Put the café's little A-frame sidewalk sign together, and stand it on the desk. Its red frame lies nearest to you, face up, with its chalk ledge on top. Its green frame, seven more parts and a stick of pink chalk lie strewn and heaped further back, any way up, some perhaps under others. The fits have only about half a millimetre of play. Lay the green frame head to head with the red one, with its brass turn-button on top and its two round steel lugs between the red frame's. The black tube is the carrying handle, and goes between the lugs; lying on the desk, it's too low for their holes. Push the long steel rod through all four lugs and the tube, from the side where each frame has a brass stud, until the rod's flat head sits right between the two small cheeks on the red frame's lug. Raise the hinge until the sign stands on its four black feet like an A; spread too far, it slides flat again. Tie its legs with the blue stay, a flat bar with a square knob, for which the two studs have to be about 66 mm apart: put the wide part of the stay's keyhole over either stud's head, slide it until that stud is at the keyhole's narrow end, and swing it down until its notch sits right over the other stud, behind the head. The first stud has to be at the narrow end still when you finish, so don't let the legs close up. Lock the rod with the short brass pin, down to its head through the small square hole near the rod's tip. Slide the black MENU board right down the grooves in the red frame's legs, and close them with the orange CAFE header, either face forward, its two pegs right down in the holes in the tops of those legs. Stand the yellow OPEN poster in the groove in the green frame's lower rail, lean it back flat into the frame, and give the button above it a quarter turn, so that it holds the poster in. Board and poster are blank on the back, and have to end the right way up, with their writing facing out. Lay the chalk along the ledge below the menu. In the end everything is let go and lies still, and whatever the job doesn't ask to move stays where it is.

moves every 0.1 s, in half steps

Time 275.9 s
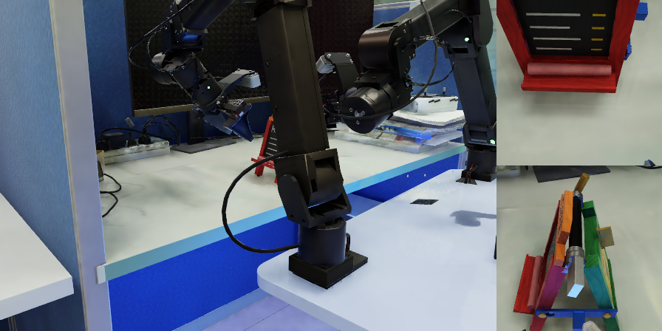C515 R534529446453534582587499550026 L498540458555576535553502415083

done
